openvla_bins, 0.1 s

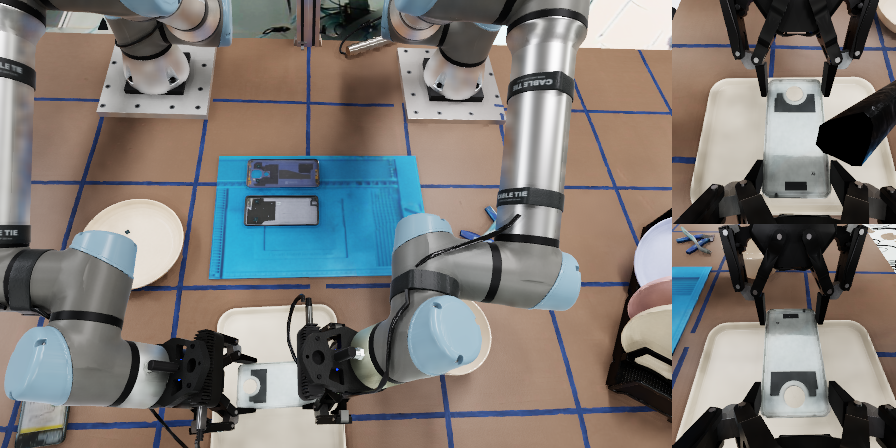R -134 253 679, 59 35 73, 6 88 -47, 69. L -44 250 685, -52 43 73, -6 -88 47, 69. Camera 814, 7 -48 -88

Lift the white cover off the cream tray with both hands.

128 128 127 128 128 128 82 128 128 128 128 128 128 100
